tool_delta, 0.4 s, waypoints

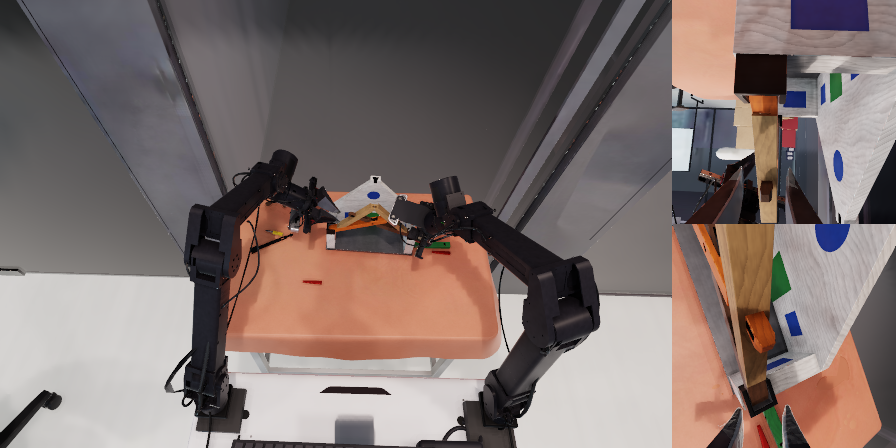R 203 843 572, -26 83 49, 38 -38 84, 21. L 2 840 604, 83 55 -6, 7 1 100, 25. Camera 991, 0 82 57, 100 0 0

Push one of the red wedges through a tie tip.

R358508558556516486499 L496498497500499501499
